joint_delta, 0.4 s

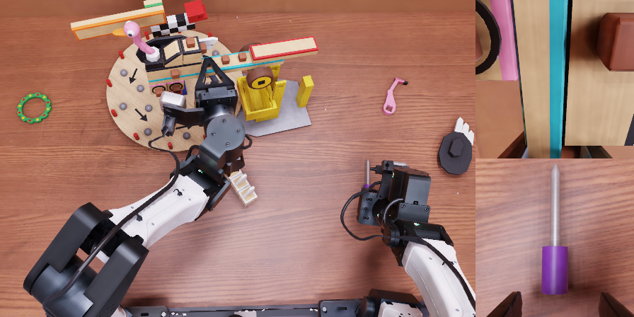R joints -9 65 21 -16 -1 0, 241 -288 42, 48 -7 -88, -15 -99 0, 45. L joints -39 102 52 48 -48 -86, 440 56 252, 99 16 -1, 3 -9 100, 27. Camera 48 24 895, 32 -2 -95, -3 -100 1

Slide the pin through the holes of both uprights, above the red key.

R503502494507508505501 L500501500500500500473
